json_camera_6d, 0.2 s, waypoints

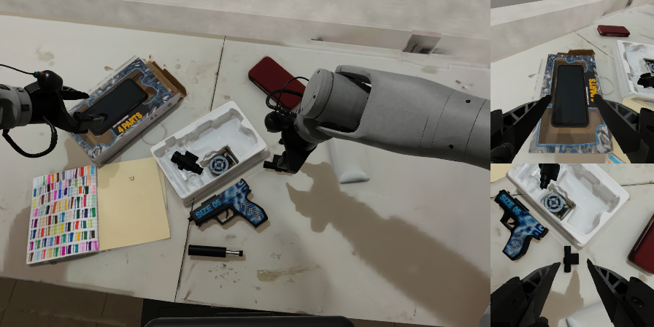R 80 -24 803, -25 29 92, 22 -91 35, 54. L -349 -133 829, 49 -14 86, 70 65 -29, 82. Camera 806, 0 -36 -93
{"right": {"position": [0.080, -0.024, 0.803], "rotation": [-0.942, -0.292, -0.166, 0.220, -0.911, 0.349], "gripper": 0.054}, "left": {"position": [-0.349, -0.133, 0.829], "rotation": [0.520, -0.745, -0.417, 0.700, 0.652, -0.293], "gripper": 0.082}}

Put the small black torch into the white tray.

{"right": {"position": [0.081, -0.020, 0.815], "rotation": [-0.941, -0.294, -0.166, 0.222, -0.911, 0.348], "gripper": 0.054}, "left": {"position": [-0.349, -0.132, 0.829], "rotation": [0.520, -0.746, -0.416, 0.700, 0.652, -0.293], "gripper": 0.082}}
